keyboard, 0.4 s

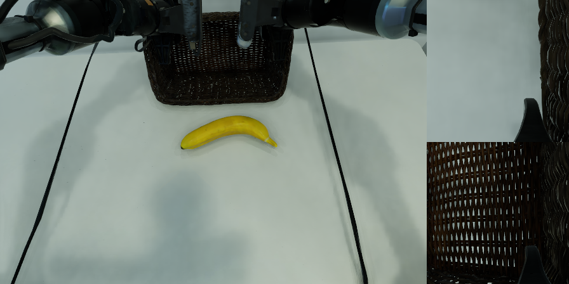R 82 352 499, -34 57 75, -2 -80 60, 42. L -80 353 498, 34 57 75, 0 80 -60, 42. Camera 512, -3 86 50, 100 4 0

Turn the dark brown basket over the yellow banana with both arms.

R> d1 w1 e1 j1 x42 L> r1 x42
